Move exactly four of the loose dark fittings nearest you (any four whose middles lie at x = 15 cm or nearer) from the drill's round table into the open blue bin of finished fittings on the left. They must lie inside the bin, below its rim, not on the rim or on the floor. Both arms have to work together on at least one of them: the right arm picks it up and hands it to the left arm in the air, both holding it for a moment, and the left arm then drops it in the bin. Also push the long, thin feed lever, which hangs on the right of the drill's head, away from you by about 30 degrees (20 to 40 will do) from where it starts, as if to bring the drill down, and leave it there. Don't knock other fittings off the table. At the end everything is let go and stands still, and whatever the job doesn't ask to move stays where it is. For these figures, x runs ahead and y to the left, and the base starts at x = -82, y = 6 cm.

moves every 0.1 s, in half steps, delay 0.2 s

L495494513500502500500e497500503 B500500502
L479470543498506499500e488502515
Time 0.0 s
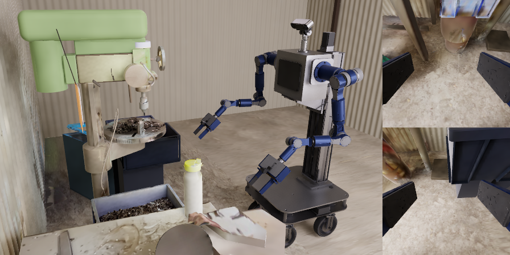C520 R510719810431567474466501594086e630668858 L580719626431567473462498592086e702668670 E500536

L467444582494514498500e479502526
L462416612494518500500e472502539
L463392625495516502500e467502547
L473372622496514505500e461500552
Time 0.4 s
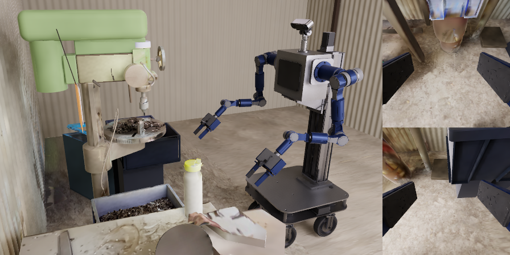C520 R510719810431567474466501594086e630668858 L576711641430568477470501595086e699668674 E500536

L488360611497512507500e460496555
L503362593499508508500e462494554
L513374571502504507500e464492550
L521396551504500506500e468490544
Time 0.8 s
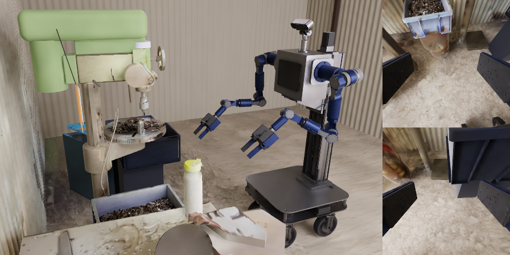C520 R510719810431567474466501594086e630668858 L572684667426565483481504598086e692668685 E500536

L522424532506498507500e476492534
L514456514505498504500e486494520
L503482503e491496507
L499494497
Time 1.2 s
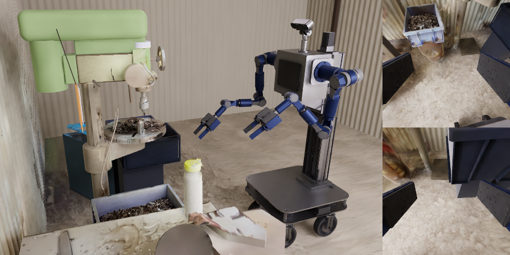C520 R510719810431567474466501594086e630668858 L576664677423562486482501598086e686667693 E500536

L500496496
L499496497
L499496497
L500496496
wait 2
R504498491e499500497
R517496461500494496500e497500486
R535492426501488492500e495500473
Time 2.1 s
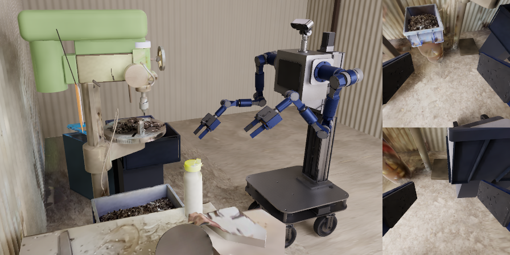C520 R510719810431567474466501594086e630668858 L576663677423562486482500598086e686666694 E500536

R548482396502484490500e492500460
R561470378502480488500e489498451
R571452369504480489500e486496441
R580436368508482490500e484494434
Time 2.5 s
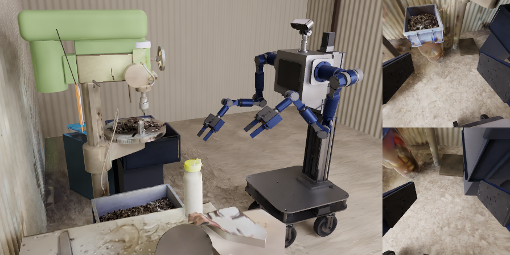C520 R518716792438572468457503590086e629668851 L576663677423562486482500598086e685666694 E500536

R580416379509484493500e484490430
R579398393508486497500e485486428
R578386412506490500500e485482428
R576378430505496504500e486478430
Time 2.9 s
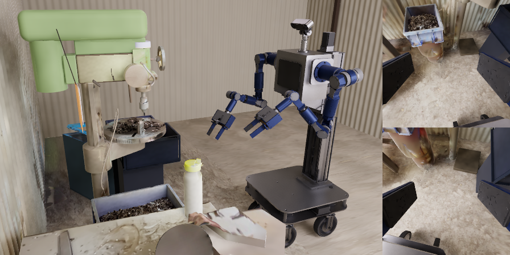C520 R534704768447578466446501584086e626667839 L576663677423562486482500598086e685666694 E500536

R570376450502500505500e485476432
R568378468500504506500e486472435
R565384480498508506500e489472440
R559396492496510505500e488472446
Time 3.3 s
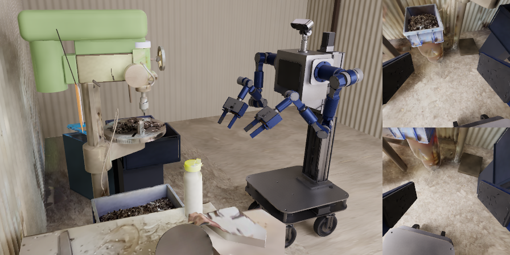C520 R552675752447578467444496582086e623662823 L576663677423562486482500598086e685666694 E500536

R551412500492508503500e491474456
R543434506493508502500e496480466
R532452506495506502500e497484475
R518472505e497490486
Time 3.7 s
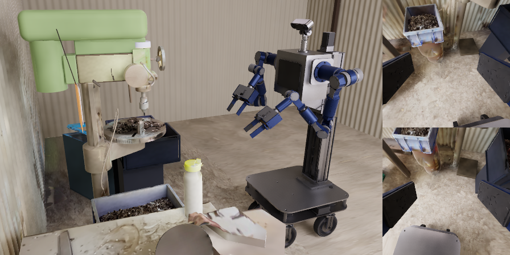C520 R565655751442575468450498586086e620656812 L576663677423562486482500598086e685666694 E500536

R506490502e498496495
hold
hold
hold
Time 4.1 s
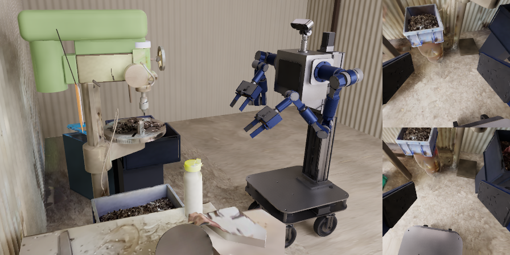C520 R568650752441574468451499587086e620654809 L576663677423562486482500598086e685666694 E500536

hold
B505498500
B509496500
B514494500
B517493500
B518492500
B518492500
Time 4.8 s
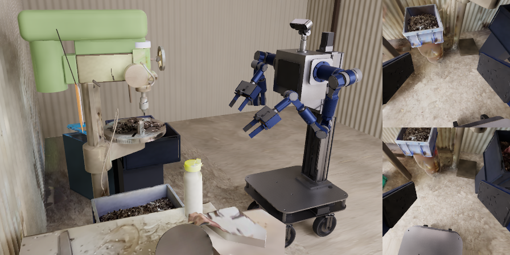C520 R566650752441574468451499587086e618654809 L574663677423562486482500598086e683666694 E500536

B518492500
B518493500
B518493500
B518493500
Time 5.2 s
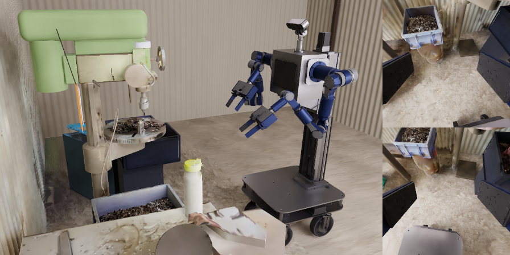C520 R561650752441574468451499587086e613654809 L569663678423562486482500598086e678666694 E500536

B518492500
B517492500
B517492500
B517492500
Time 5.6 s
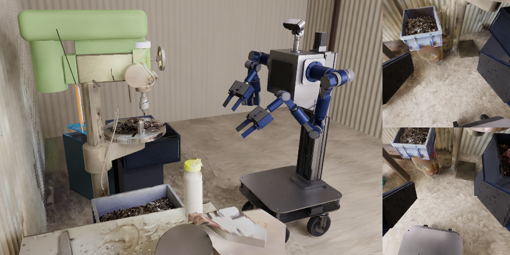C520 R556650752441574468451499587086e608654809 L564663678423562486482500598086e673666694 E500536

B518492500
B518492500
B518492500
B518492500
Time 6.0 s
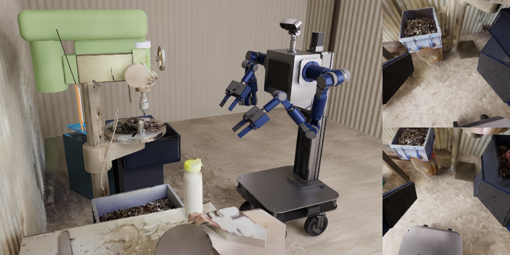C520 R551650752441574468451499587086e603654810 L559663678423562486482500598086e668666694 E500536

B518492500
B518492500
B518493500
B518493500
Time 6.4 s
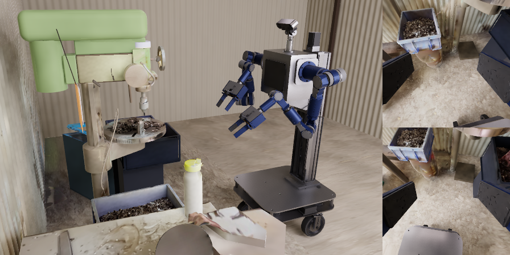C520 R546650752441574468451499587086e598654810 L554663678423562486482500598086e663666694 E500536

B518493500
B518492500
B518492500
B518492500
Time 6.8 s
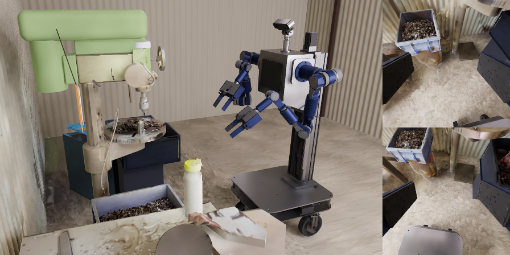C520 R541650752441574468451499587086e593654810 L549663678423562486482500598086e658666694 E500536

B518492500
B518492500
B518492500
B518492500
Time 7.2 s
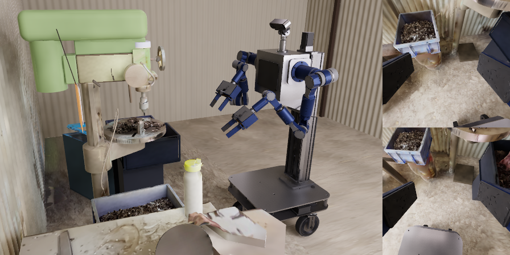C520 R536650752441574468451499587086e588654810 L544663678423562486482500598086e653666694 E500536

B518492500
B517492500
B517493500
B518493500
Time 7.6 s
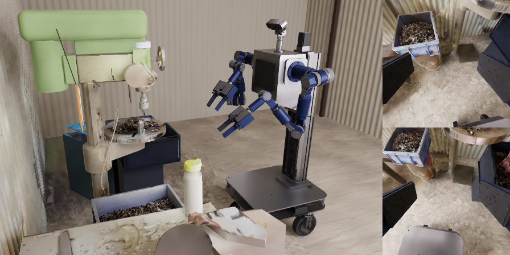C520 R531650753441574468451499587086e583654810 L539663678423562486482500598086e649666695 E500536

B518493500
B518492500
B518492500
B518492500
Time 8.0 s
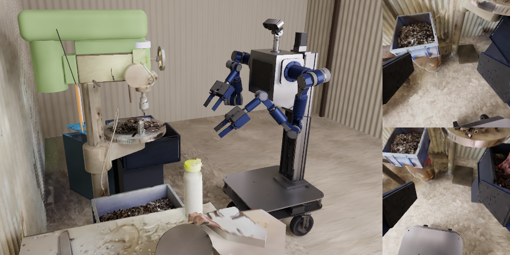C520 R526650753441574468451499587086e578654810 L534663678423562486482500598086e643666695 E500536

B518492500
B518492500
B518492500
B518492500
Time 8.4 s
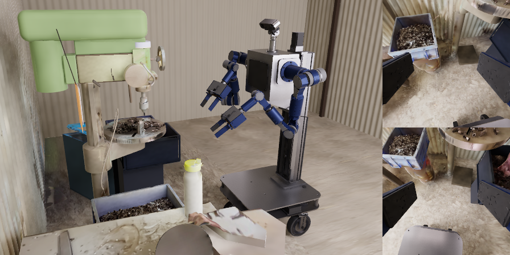C520 R521650753441574468451499587086e573654811 L529663679423562486482500598086e639666695 E500536

B518492500
B518492500
B518492500
B517493500
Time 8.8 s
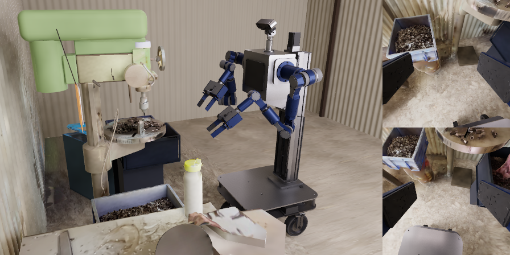C520 R516650753441574468451499587086e568654811 L524663679423562486482500598086e634666695 E500536

B517493500
B517493500
B518492500
B518492500
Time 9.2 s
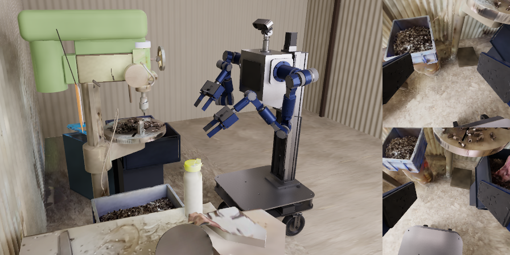C520 R511650753441574468451499587086e563654811 L519663679423562486482500598086e629666695 E500536

B518492500
B518492500
B518492500
B518492500
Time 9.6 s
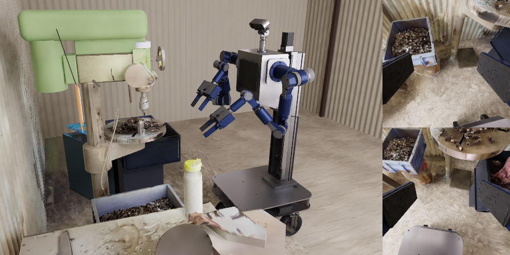C520 R506650753441574468451499587086e558654811 L514663679423562486482500598086e623666695 E500536

B518492500
B518492500
B518492500
B518493500
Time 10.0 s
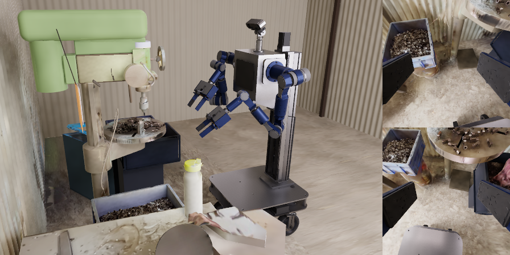C520 R501650753441574468451499587086e553654811 L509663679423562486482500598086e619666695 E500536

B518493500
B518493500
B518492500
B518492500
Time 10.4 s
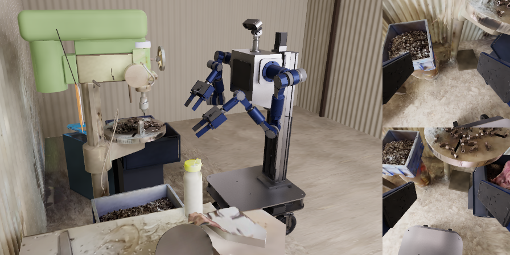C520 R495650754441574468451499587086e548654811 L504663679423562486482500598086e613666696 E500536

B518492500
B518492500
B517492500
B517492500
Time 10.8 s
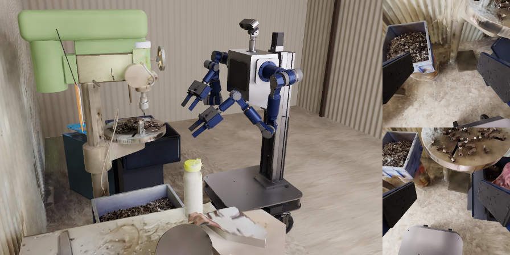C520 R491650754441574468451499587086e543654811 L499663680423562486482500598086e609666696 E500536

B517492500
B518492500
B518492500
B518493500
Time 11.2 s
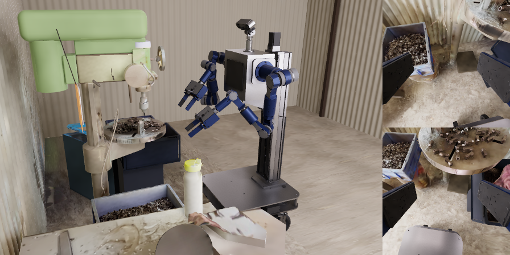C520 R485650754441574468451499587086e538654812 L494663680423562486482500598086e603666696 E500536

B518493500
B518493500
B518492500
B518492500
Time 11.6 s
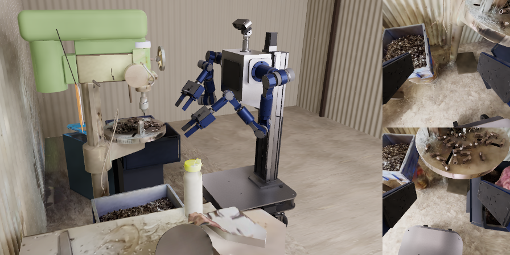C520 R480650754441574468451499587086e533654812 L489663680423562486482500598086e598666696 E500536

B518492500
B518492500
B518492500
B518492500
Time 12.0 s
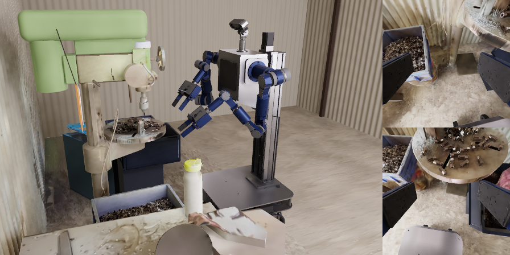C520 R475650754441574468451499587086e527654812 L484663680423562486482500598086e593666696 E500536

B518492500
B518492500
B518492500
B518492500
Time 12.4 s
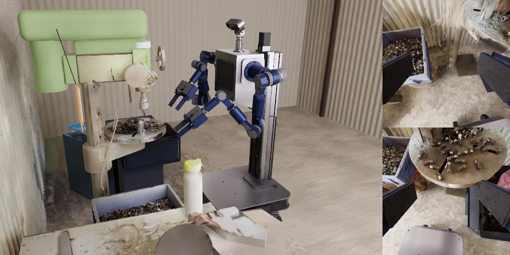C520 R470650754441574468451499587086e522654812 L478663680423562486482500598086e588666696 E500536

B517493500
B517493500
B513495500
B509496500
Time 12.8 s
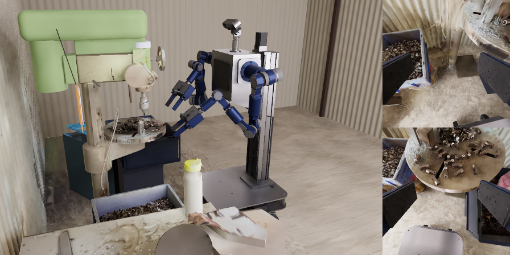C520 R466650754441574468451499587086e518654812 L474663680423562486482500598086e583666697 E500536

B505498500
hold
hold
hold
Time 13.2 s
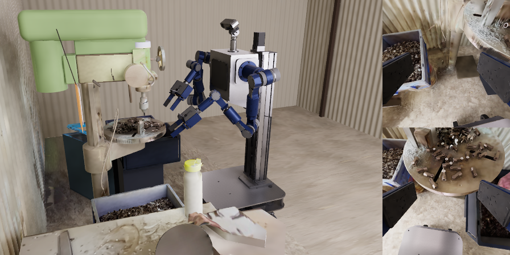C520 R463650754441574468451499587086e515654812 L471663680423562486482500598086e580666696 E500536

R499504497501498498500e500500500
R498514489503490497500e496502505
R494524481507478498500e491506514
R492534476510468497500e486510520
R493540474508464497500e483510523
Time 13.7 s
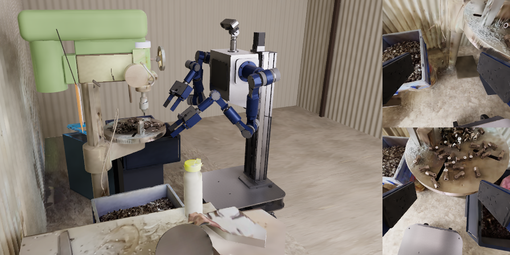C520 R463650753443575466449500586086e515654812 L471663680423562486482500598086e580666696 E500536

R491538473504462495500e481510527
R490532475502462494500e479510526
R491526479499464497500e479508526
R487518482494468498500e483508528
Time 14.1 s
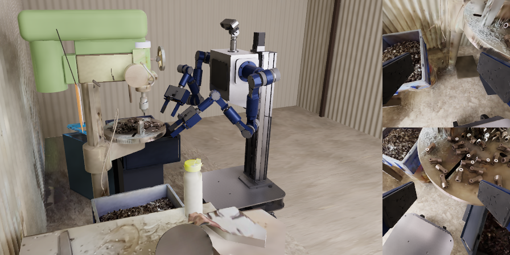C520 R461659746458579455424497565086e511657817 L471663680423562486482500598086e580666696 E500536

R488510487492474499500e485506522
R490504492494482500500e487504518
R495500496496490499500e490500509
Re497500503
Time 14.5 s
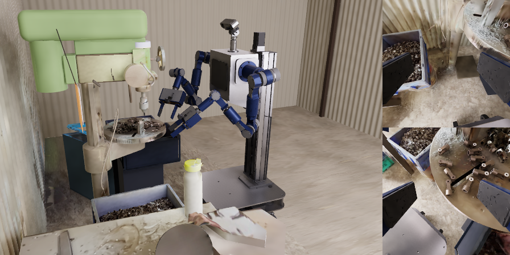C520 R459662742470577444412499547086e507658822 L471663680423562486482500598086e580666696 E500536

hold
hold
hold
hold
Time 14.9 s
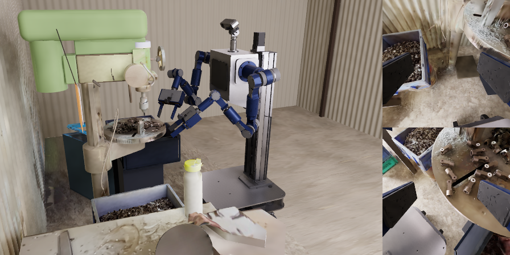C520 R459662742472576442410501544086e506658823 L471663680423562486482500598086e580666696 E500536

R496504499500500500460
R495510496500500500460
R496510494501500503460
R496510494501500503472
R495510496500500500491
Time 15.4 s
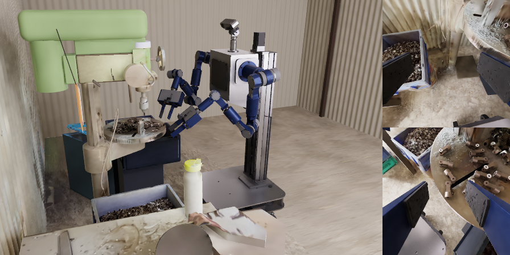C520 R457663741471576442410500544041e506658824 L471663680423562486482500598086e580666696 E500536

R495510496
R496510494
R496510494
R496516494
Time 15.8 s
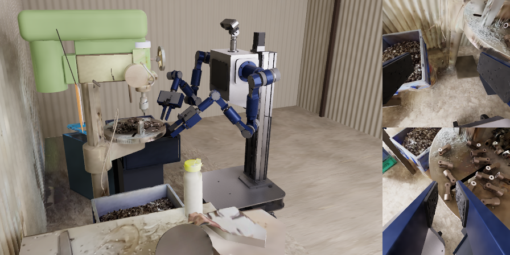C520 R457665740471576442410500544023e507659824 L471663680423562486482500598086e580666696 E500536

R494522493
R495518496
R499514497
R500514500
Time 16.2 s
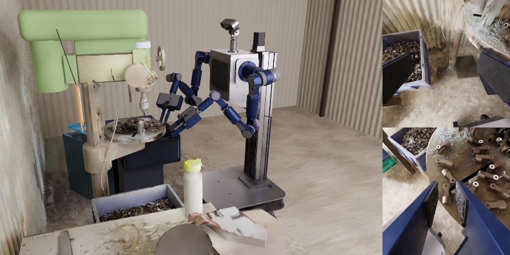C520 R455668739471576442410500544023e507659825 L471663680423562486482500598086e580666696 E500536

R500512500
R500508500
R500502500500500500477
R500500500500500500477
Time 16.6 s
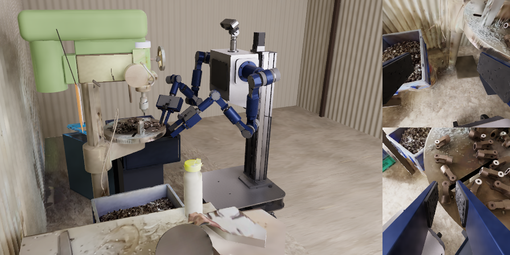C520 R455671739471576442410500544023e508660826 L471663680423562486482500598086e580666696 E500536

R500500500500500500491
R500500500500500500490
R500500500500500500490
R500488500
R500478500
R500474500
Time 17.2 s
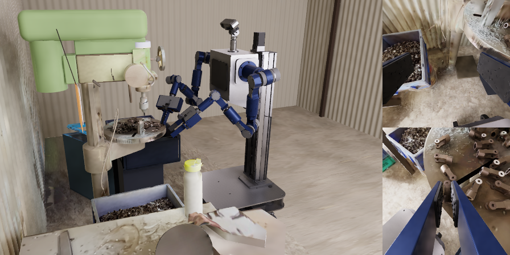C520 R455671739471576442410500544010e508660826 L471663680423562486482500598086e580666696 E500536

R500472500
R500470500
R500470500
R498472499
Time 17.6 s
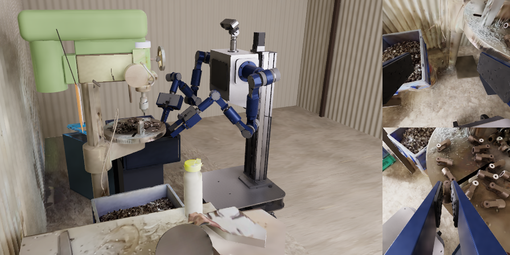C520 R456668739472577443410499543010e507659825 L471663680423562486482500598086e580666696 E500536

R498484499
R501496498
hold
hold
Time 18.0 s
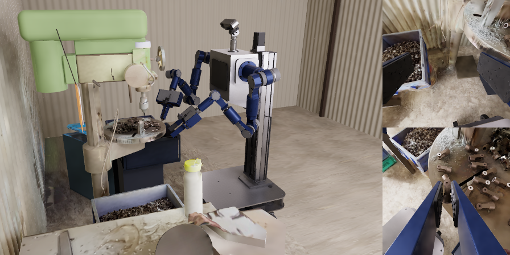C520 R455662739471577442410499543010e504657822 L471663680423562486482500598086e580666696 E500536

R500498500496496500490 L499492508503508503460
R498498499491492501490 L496482516504518506460
R499498497489490500490 L495480519503520508468
R501498498487488499490 L495480519505520508480
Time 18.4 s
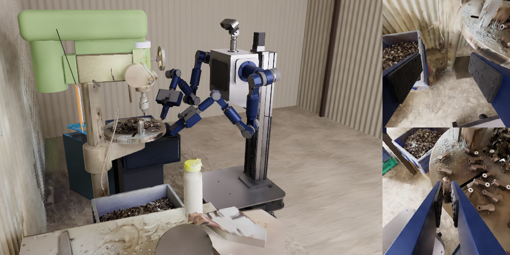C520 R455661739472575440409500542010e504657822 L471662681421561490486499599056e580667695 E500536

R501498498487488499490 L494482521505522508493
R500500500487488499490 L494482521505522510500
R500500500487488501490 L493486523505524510500
R500498500487488501490 L493488523505524510500
